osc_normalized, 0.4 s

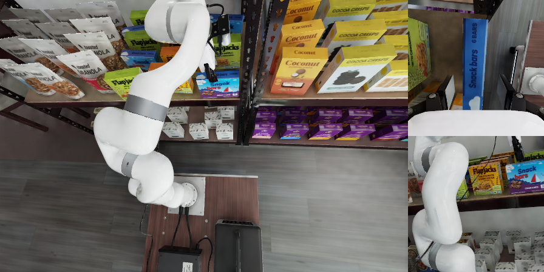R 431 -183 808, 1 -13 -99, -100 -5 0, 66. Camera 0 -250 1346, 32 16 -93, 5 -99 -15

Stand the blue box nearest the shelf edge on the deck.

[0.018, -0.023, -0.018, -0.004, 0.007, -0.038, -0.45]
